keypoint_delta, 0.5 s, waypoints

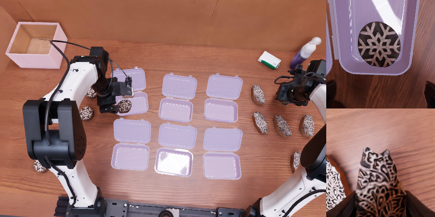R 492 721 383, 13 91 40, 95 0 -31, 43. L -186 723 354, 12 99 3, 15 1 -99, 86. Camera 803, 1 91 41, 100 -1 0

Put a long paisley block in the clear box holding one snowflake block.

R431474474529493500449493531 L445473495499505511491492518
